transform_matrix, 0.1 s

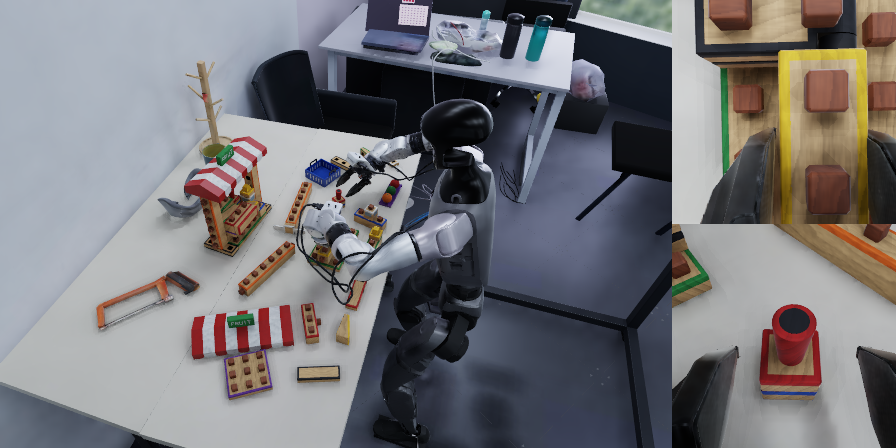R 333 -183 58, 56 66 -50, 76 -65 0, 49. L 303 24 45, -3 -49 -87, -100 6 0, 31. Camera 13 864 972, 23 -68 -70, -95 -31 0
right matrix: 0.320 0.764 0.561 0.333 0.381 -0.646 0.662 -0.183 0.868 0.002 -0.497 0.058; gripper: 0.049
left matrix: -0.055 -0.998 -0.029 0.303 -0.869 0.062 -0.492 0.024 0.493 -0.002 -0.870 0.045; gripper: 0.031

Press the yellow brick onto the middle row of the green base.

left matrix: -0.027 -0.999 -0.044 0.299 -0.882 0.045 -0.469 0.031 0.470 0.026 -0.882 0.030; gripper: 0.019
